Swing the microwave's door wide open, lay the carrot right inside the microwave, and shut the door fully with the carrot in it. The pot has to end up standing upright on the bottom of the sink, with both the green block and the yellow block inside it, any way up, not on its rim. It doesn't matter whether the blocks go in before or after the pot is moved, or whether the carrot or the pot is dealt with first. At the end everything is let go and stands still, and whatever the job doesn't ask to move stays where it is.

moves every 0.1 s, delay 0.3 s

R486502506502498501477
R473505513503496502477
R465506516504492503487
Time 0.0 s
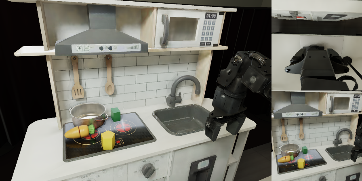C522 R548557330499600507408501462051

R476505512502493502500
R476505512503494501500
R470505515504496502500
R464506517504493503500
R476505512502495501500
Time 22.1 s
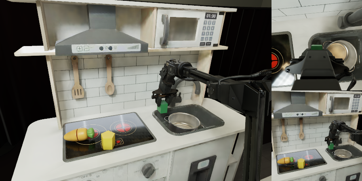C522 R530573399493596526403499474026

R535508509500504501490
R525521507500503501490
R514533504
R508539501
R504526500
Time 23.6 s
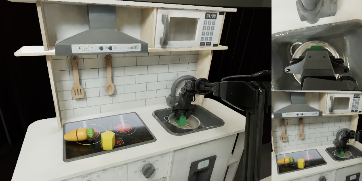C522 R548591404494596528402500481026

R501510499499501500514
R501508500499501500510
R501507499499500500507
R501506499
R501506500
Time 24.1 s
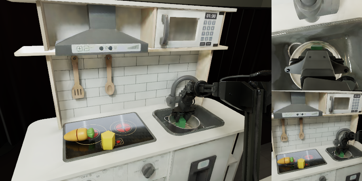C522 R548594404494596529402500481035

R501506500
R501506500
R501504499
R501502499
hold
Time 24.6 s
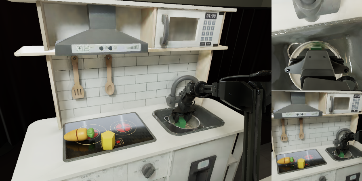C522 R548595404494596528402500481035

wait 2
R500477500
R500453500
R496442497
R492433497503500500500
R482453489501499499516
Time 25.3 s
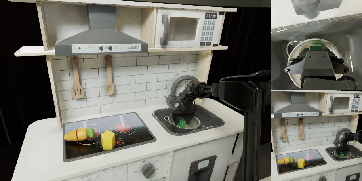C522 R548592402494597522402498481035

R474472483500498499516
R468482478498496498509
R478486486500497499500
R479491485500497499500
R475496480498498498500
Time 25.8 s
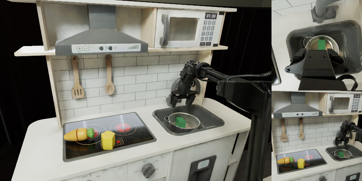C522 R540572398494597522402498480050

R471496475497497498500
R476495482499496499500
R478496482499497498500
R475496479498498498500
R469497475497496498500
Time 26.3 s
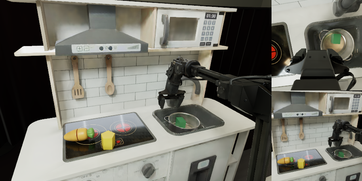C522 R528571390493598519403498475050

R477496482498496499500
R479496482499497499500
R474497478498498498500
R470496475497496498500
R477496481499496499500
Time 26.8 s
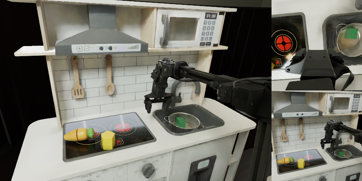C522 R518571382494599514403498474050

R479497483499497499500
R475496480498498499500
R470496476498496498500
R477498482499496499500
R477497483499497499500
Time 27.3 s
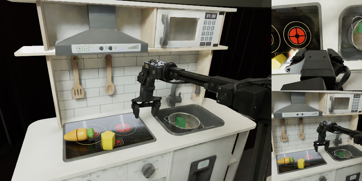C522 R506572372496600508404498471050

R473498481498498499500
R470498478497496499500
R477498482498497499500
R481498485498498499500
R482498487
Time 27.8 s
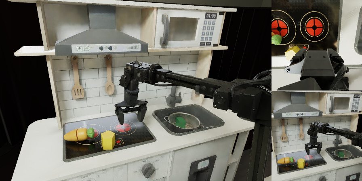C522 R494571362498600504406499466050

R483499487498498500500
R485498488
R488497490
R490498491499499500500
R491498492
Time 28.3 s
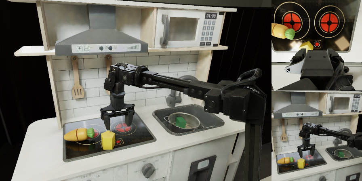C522 R487572357499600502407500464050

R492498493
R492498493499499500500
R492497492
R494498494
R496497496
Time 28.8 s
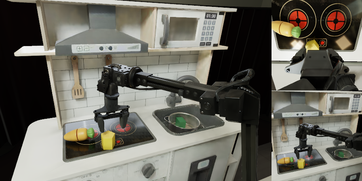C522 R483572355499600501407500463050

R497497497
R498497498
R498498498
R498498497
R499498498
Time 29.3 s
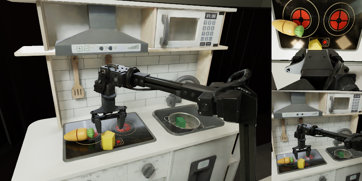C522 R482572354499600501407500462050

R499498499
hold
hold
hold
hold
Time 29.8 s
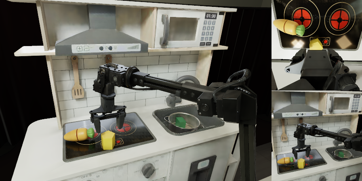C522 R482571353499600500407499462050

R500510500
R500521499
R499525500
R501526499
R501518500
R501509499499500499473
R501503500499500499473
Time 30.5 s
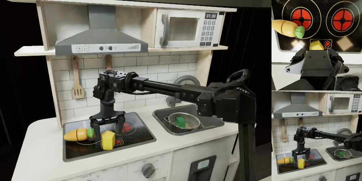C522 R481578354498600501407499462050

R501503500500500500484
R500502500500500500487
R500502500500500500487
R501502500500500500487
R501485500
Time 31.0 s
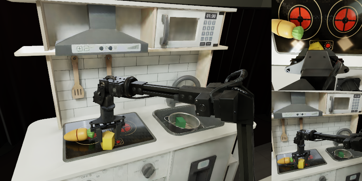C522 R481580353498600500407499462038

R500467500
R501475500
R498488501
R500495500
R500495501
R500496501
R500495500
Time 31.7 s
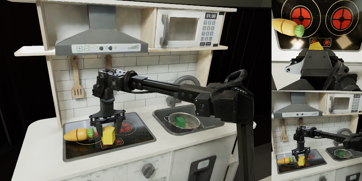C522 R481574353500600499407500462038

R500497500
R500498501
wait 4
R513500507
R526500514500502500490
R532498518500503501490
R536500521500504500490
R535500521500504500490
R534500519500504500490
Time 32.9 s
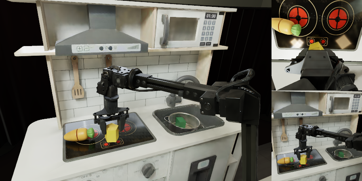C522 R488573356500600499407500463038

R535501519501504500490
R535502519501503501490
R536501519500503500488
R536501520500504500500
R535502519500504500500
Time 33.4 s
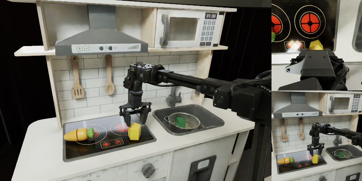C522 R504573365500600499405499468025

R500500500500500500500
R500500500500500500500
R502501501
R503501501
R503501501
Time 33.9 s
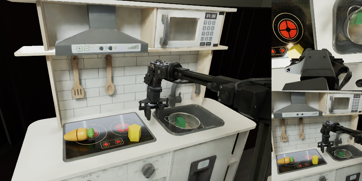C522 R512573371500600499405499470024

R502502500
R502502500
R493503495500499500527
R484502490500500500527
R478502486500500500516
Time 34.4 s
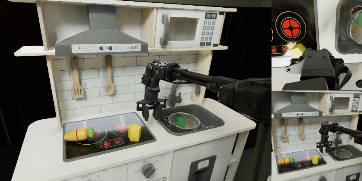C522 R513573371500600499404499471024

R476502484
R476503484
R476504485
R484511491
R493519496
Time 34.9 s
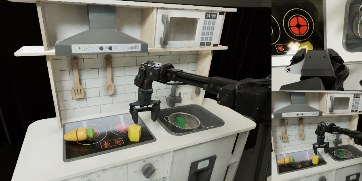C522 R506572366499600499404499471050

R499523498
R500526498
R500517499498500498473
R500509499498500498473
R500505498499500499484
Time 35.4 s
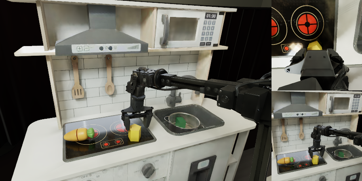C522 R501578364498600502405498470050

R500505498499500499487
R500504499499501499487
R500504499499500499487
R500487499
R500469499
R500476500
R498488502
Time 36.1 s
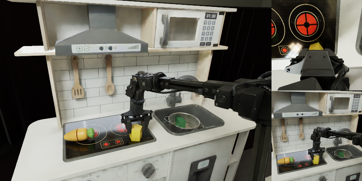C522 R502579364499600500405499470038

R499496500
R499496500
R499496500
R499496500
R499497500
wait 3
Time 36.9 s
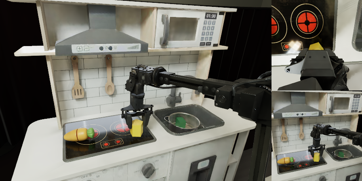C522 R502575364500600498405500470038

hold
R514500508500501500490
R527501515500502500490
R533500518500503500490
R537499521501504500490
R537501519500503500490
R536501518
R537501519500503500490
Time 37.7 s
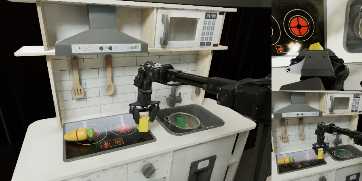C522 R511573370499600500404499472038

R537502519500504500490
R536502519500504500490
R536502519500503500490
R536502519500503500490
R536503520500503499490
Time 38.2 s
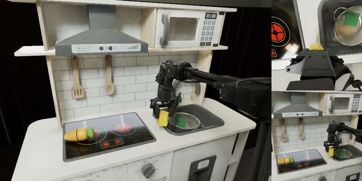C522 R527573378499600499403499476038

R536505519499503499490
R536506519499503500490
R536508519499503500490
R526521513
R517534507
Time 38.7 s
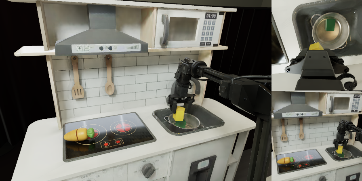C522 R543573387499600501402499480038

R510536504
R506525500
R504521499
R503521500
R503523498
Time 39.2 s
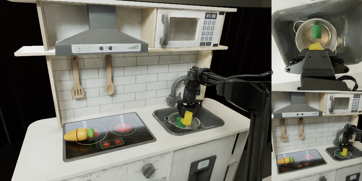C522 R550583392499600501402499482038

R503520498
R503516498
R503513499
R503513499
R503513498
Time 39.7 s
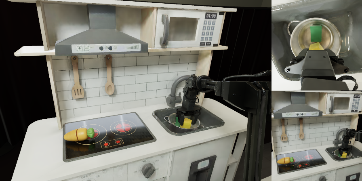C522 R550590392499600501402499482038

R503512498
R503510498
R503509499499500500514
R503507499499500500510
R503506498498500500506
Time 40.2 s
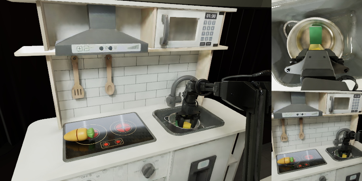C522 R550594393499600501402499482038

R503506498
R503505498
R503504498
R503505498
R502504498
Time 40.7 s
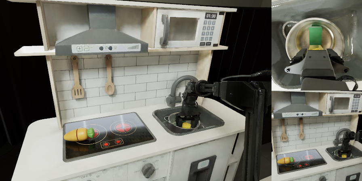C522 R550595393499600501402499482047

R501502499
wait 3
R500477500
R500455500
R498444500504501500500
R495436502510501501500
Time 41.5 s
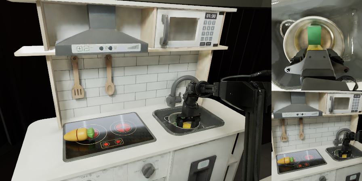C522 R551596391499600497402499482047

R489441498514501502500
R484446496519501503500
R481450494521501503486
R478454492521501503486
R478455492521501504492
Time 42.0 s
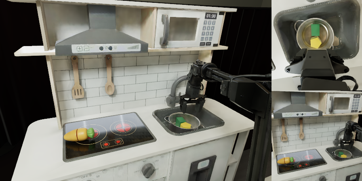C522 R551571390499599510401500484047

R479458490520501504500
R480458490520501503500
R481458490520500503500
R481459490519500503500
R481459490519501503500
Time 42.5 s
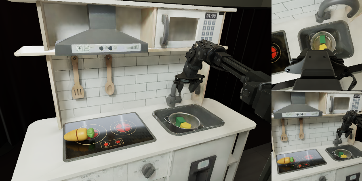C522 R541550387493589544401499486033

R480457490520501503500
R480455490520500504500
R480450490520500504500
R481444490521500504500
R482441495518500503500
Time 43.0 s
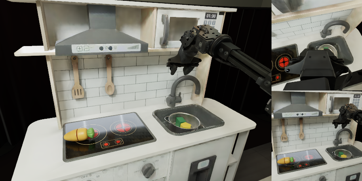C522 R533534383492573568401500489033

R484440498516500503500
R489461508510501503500
R491490517
R496500518
R498500514
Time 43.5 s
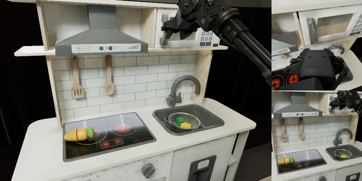C522 R526506382489547588401498489033

R498498510
R498498508
R498499507
R499499507
R500498506
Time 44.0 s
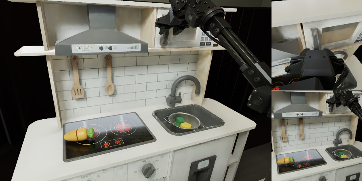C522 R523507388490547588401498489033

R500498504
R500499503500500501475
R499498501500500501475
R499498500501500501487
R500497499501500501494
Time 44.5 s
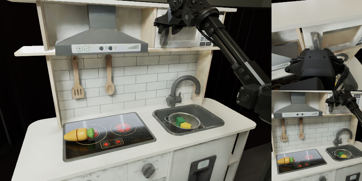C522 R523507391490548587401498489022

R501498499500500500494
R501498499500501501493
R500498499
R501498499
R500498499
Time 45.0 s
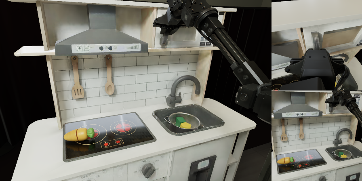C522 R523507392489548587401499489016

hold
R504499493
R508499485
R515501477500503500490
R523498468500507501490
R521498472500508502490
R524498473500509502490
R529499470500511502490
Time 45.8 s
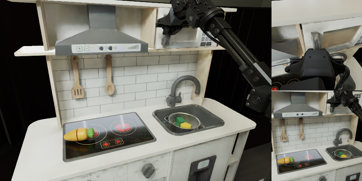C522 R526507386490547588401501489016

R528498472500511502490
R531498473500512502490
R536499472500514502490
R530499479500512502490
R531499480500512502514
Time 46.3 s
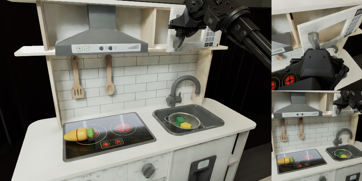C522 R534507376498547588400501498018

R537499478500514502505
R524498470501518501500
R498499467501518500500
R484499475502510499500
R470501489500508499500
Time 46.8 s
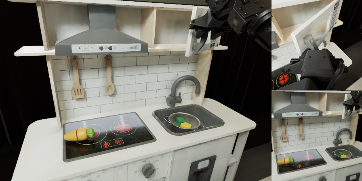C522 R549507364520549585403497524023

R466502500500514499500
R471503505499508498500
R476504514498509498478
R482502521500516499478
R500503524500517499490
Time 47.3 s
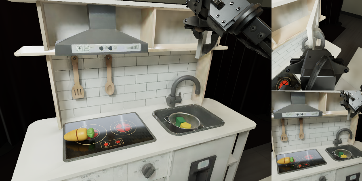C522 R538508359539548579411498545023

R519506523499515498500
R528503515500513499500
R530501500500511500500
R533501489500510500500
R537500484501509501500
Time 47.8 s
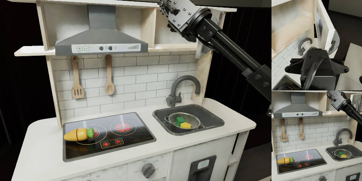C522 R539509367557548566424500565000

R528499487501507501500
R529499490501507501500
R533502491501507500500
R540502490500509500500
R528501491500506501500
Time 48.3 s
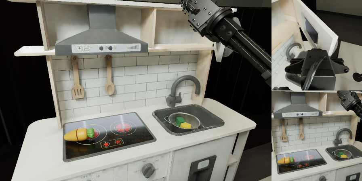C522 R552509364565548559433499574000

R528501495501505501500
R532502500500505500500
R540502499499508500500
R528502498499506500500
R527502502499506500500
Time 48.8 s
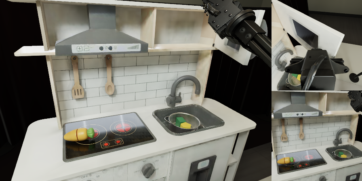C522 R568509362571548552442496581000

R530502509499505500500
R535503510500506500500
R525503508499505500500
R519503509499504500500
R517502511
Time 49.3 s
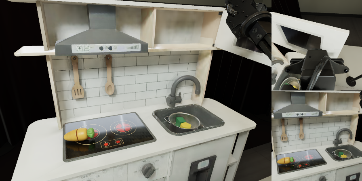C522 R582510365575548545450496587000

R516503511498502500500
R513503509
R510502508499501500500
R509502507
R507502506499501500500
